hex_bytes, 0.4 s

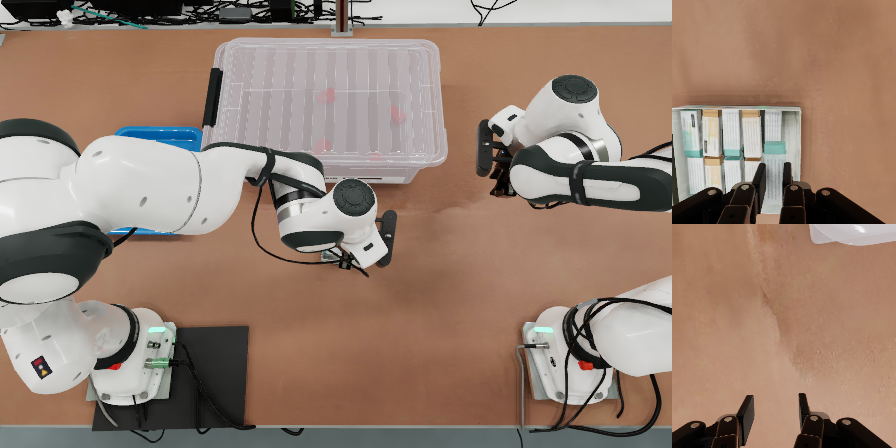R 381 888 428, 0 100 0, 13 0 99, 42. L 21 956 283, -1 100 3, -17 3 -98, 18. Camera 1040, -1 94 35, 100 1 0

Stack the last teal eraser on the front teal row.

80080080080080080088B86B7FC85D8168107BCFEC
